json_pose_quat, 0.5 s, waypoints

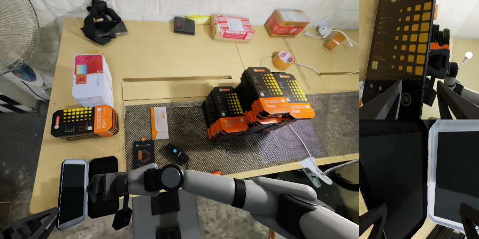R 253 213 42, -1 77 -64, -2 64 77, 84. L 206 310 91, 57 -81 -18, 12 -14 98, 42. Camera 264 40 583, 34 -17 -93, -12 -98 14
{"right": {"position": [0.253, 0.213, 0.042], "rotation": [0.001, -0.012, 0.904, 0.426], "gripper": 0.084}, "left": {"position": [0.206, 0.310, 0.091], "rotation": [0.613, 0.730, 0.237, 0.188], "gripper": 0.042}}

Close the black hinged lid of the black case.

{"right": {"rotation": [0.001, -0.012, 0.904, 0.427], "gripper": 0.085}, "left": {"position": [0.211, 0.254, 0.101], "rotation": [0.612, 0.731, 0.235, 0.191]}}
